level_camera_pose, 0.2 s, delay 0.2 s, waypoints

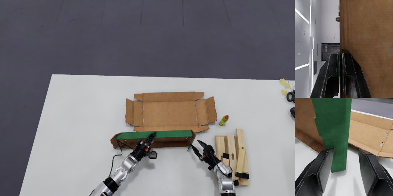R 213 1051 277, -56 28 78, 82 4 57, 35. L 15 982 304, 63 3 77, 1 100 -4, 3. Camera 1137, -2 89 45, 100 2 0
R553763319444528578582504557035 L504745326563503577501600496003

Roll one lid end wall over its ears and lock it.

R545763322443528577581503559038 L504748326564505577500600493000
